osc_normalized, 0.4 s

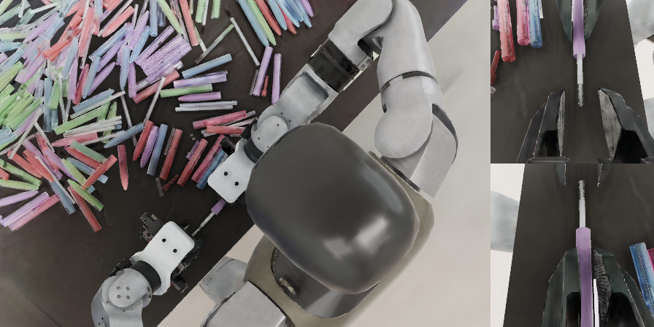R 142 40 12, -3 71 -70, 100 5 0, 10. L 137 107 22, 3 -77 -64, -100 -5 1, 25. Camera 38 99 1057, 12 -11 -99, -70 -71 0

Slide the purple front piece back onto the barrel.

[0.000, 0.000, 0.000, 0.000, 0.000, 0.000, 0.92, -0.004, 0.121, 0.002, 0.000, 0.000, 0.000, 0.37]
